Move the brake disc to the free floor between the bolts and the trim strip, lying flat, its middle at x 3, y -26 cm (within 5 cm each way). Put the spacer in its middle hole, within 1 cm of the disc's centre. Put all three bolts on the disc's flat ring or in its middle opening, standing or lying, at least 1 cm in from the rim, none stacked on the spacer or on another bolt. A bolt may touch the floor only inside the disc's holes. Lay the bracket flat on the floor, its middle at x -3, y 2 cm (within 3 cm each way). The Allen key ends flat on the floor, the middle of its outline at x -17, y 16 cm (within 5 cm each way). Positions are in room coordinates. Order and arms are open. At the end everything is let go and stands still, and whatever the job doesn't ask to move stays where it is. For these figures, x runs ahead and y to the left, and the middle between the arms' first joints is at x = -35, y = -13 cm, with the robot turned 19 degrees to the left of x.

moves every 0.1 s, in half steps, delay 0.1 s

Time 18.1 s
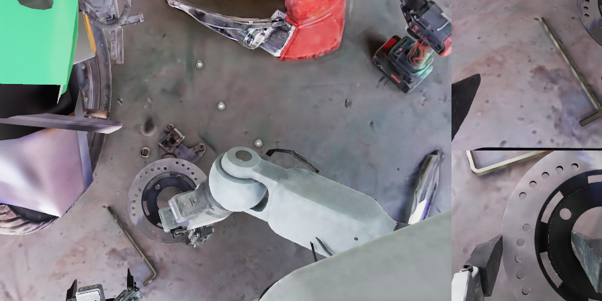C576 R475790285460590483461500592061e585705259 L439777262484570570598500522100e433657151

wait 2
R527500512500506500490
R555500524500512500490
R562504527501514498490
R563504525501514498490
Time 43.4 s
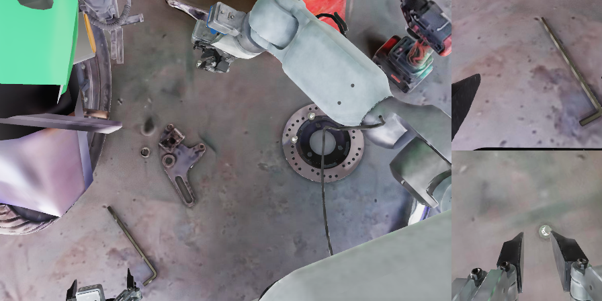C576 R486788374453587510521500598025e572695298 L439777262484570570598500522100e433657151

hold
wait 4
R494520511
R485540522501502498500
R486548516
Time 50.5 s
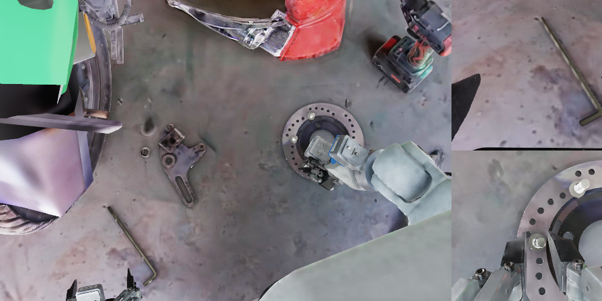C576 R542796319458588523547499588021e617692234 L439777262484570570598500522100e433657151

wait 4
R500472500500500500525
R500446500500500500525
R473440505502488501516
R449452507502476501500
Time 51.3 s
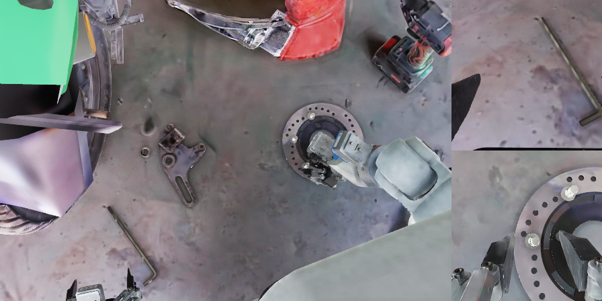C576 R543792320459588523547499588042e619691234 L439777262484570570598500522100e433657151

R429468512504468500500
R425480513505466498500e484522567
R424492510503464497500e473524569
R426500511501466496500
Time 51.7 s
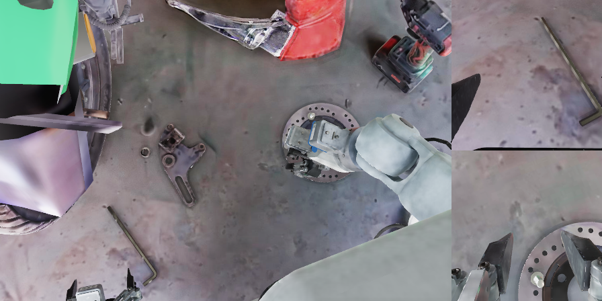C576 R529785322456589515525496597045e619693247 L439777262484570570598500522100e433657151

R424502510503466499500
R424502510503464499500
R428504510501464496500
R428502512503464497500e444516567
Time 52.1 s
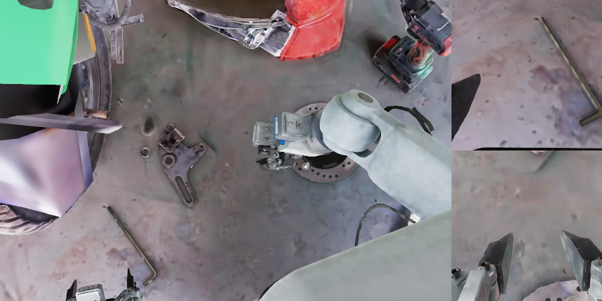C576 R515785325455589504500495600045e612697263 L439777262484570570598500522100e433657151

R426502511503464497500e436516559
R424502508501466496500
R426502511503464497500
R428504510503464497500
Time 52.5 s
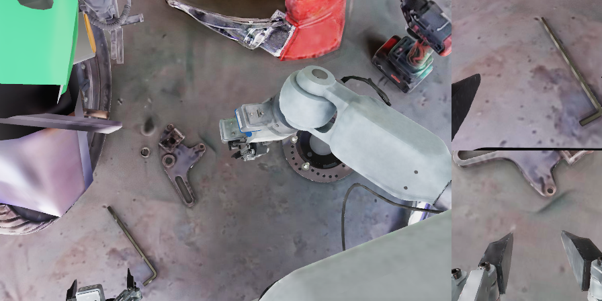C576 R500785328458591495474493596045e600699277 L439777262484570570598500522100e433657151

R430504511501464496500
R430504511501464496500
R431504513504466495500
R441506510503470497500
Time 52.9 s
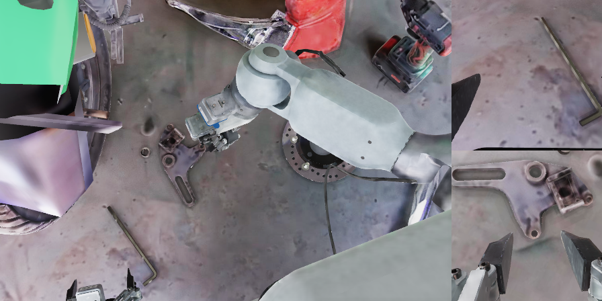C576 R485785330462592486450492586045e586697290 L439777262484570570598500522100e433657151

R457504506501480498500
R471506504501484496500e461480541
R471506502501484496500e466476541
R471502504503484499500
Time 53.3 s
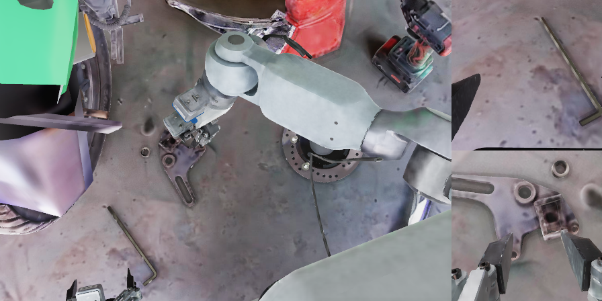C576 R477786331466592482439493579045e576694298 L439777262484570570598500522100e433657151

R474502501501488498500
R481502499501490498500
R483500500500490500500
R487502500500492500500e485482524
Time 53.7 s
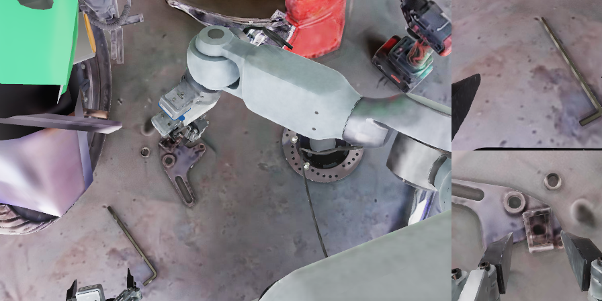C576 R471786333469593480431492572045e569691303 L439777262484570570598500522100e433657151

R485502499501492498500e484480526
R486502503503492499500
R487502501500494500500
R493502495
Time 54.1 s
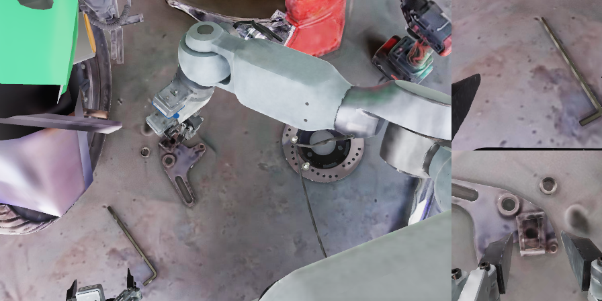C576 R469786333470593479428492569045e566688306 L439777262484570570598500522100e433657151

R497500497
R498500495
R498500495
R498500495
R498500495
R497500497
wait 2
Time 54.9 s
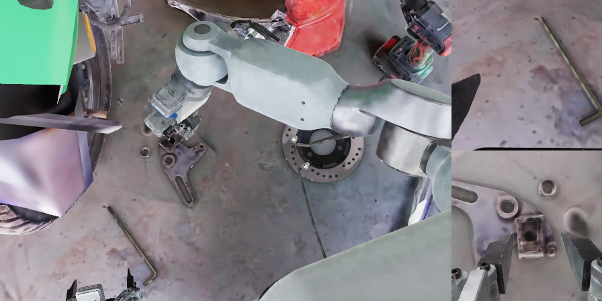C576 R468786333470593479427492568045e565688307 L439777262484570570598500522100e433657151

hold
hold
Re506482524
Re511464547
R509502510e507452556
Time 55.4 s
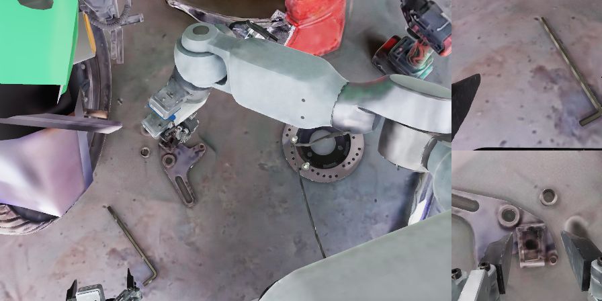C576 R467786331469592477427493568045e565687308 L439777262484570570598500522100e433657151

R508502507e503448556
R507502509e498440559
R511502517e493434559
R515504518
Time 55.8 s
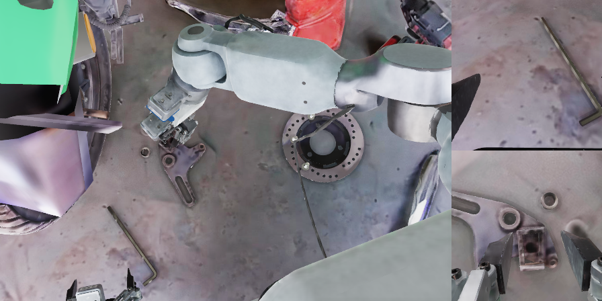C576 R466786331469592477426492567045e565679317 L439777262484570570598500522100e433657151

R517506513
R509504505
R505500504
hold
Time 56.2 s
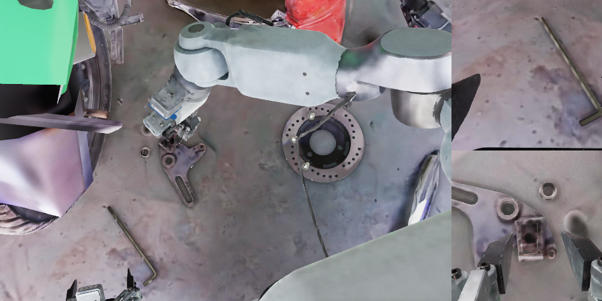C576 R468786333470593479426492567045e565675321 L439777262484570570598500522100e433657151

R504504495
R500502496
hold
hold
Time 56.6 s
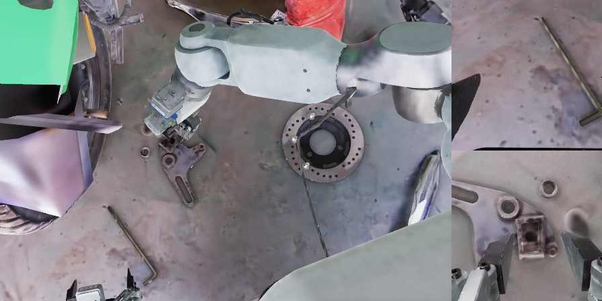C576 R468786333471593479427492568045e564673322 L439777262484570570598500522100e433657151

hold
hold
R497520486499498497500
R493542472496496494500
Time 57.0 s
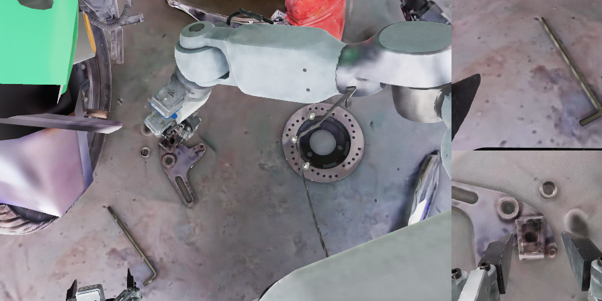C576 R468787333471593478427493568045e563673322 L439777262484570570598500522100e433657151

R493550472496496494500
R502552484
R508538496
R510526497
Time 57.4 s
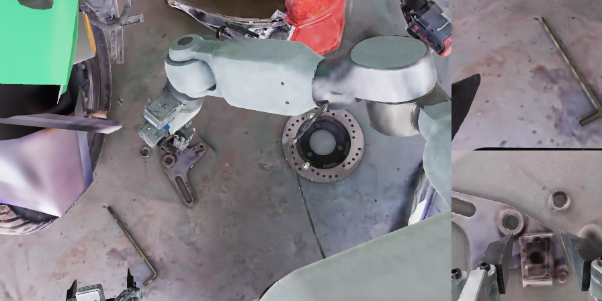C576 R466795329473593476425496566045e556676318 L439777262484570570598500522100e433657151

R503514497
R501508496
R501506496
R503506497
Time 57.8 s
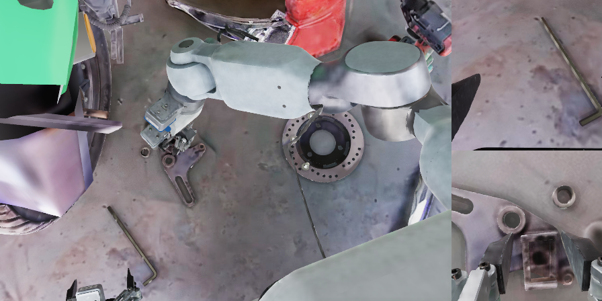C576 R466797329474594476426496567045e555677317 L439777262484570570598500522100e433657151

R504504495500498500470
R502504494500498500470
R502502494498500499479
R502502494498500499481
